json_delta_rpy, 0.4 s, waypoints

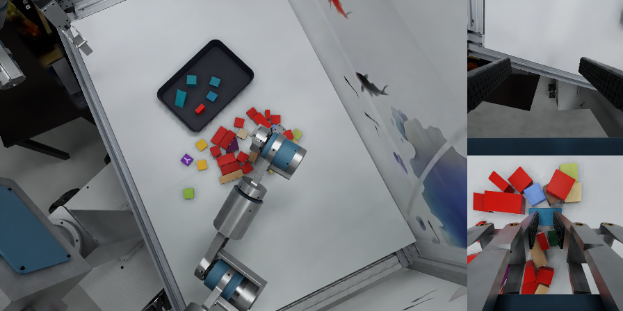R 616 -196 43, 26 1 -97, 2 -100 0, 22. L 412 390 159, -1 -1 -100, -5 -100 1, 92. Camera 379 -265 1096, 11 12 -99, 70 -71 0

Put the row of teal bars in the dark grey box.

{"right": {"position": {"x": 0.4, "y": -0.1, "z": -8.8}, "rotation": {"roll": 0.0, "pitch": 0.1, "yaw": 0.1}, "grip": 0.23}, "left": {"position": {"x": 1.9, "y": -0.1, "z": 1.7}}}
